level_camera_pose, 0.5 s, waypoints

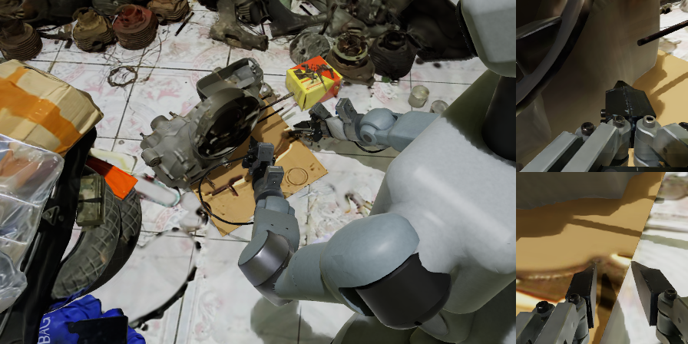R 106 1294 934, -71 58 39, 51 5 86, 31. L -22 1233 859, -20 23 95, 96 26 14, 0. Camera 1321, 0 86 52, 100 0 0
R526823483429558539551505586031 L495808465480523595596526514000

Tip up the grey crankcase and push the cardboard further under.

R527823484429558539552505586030
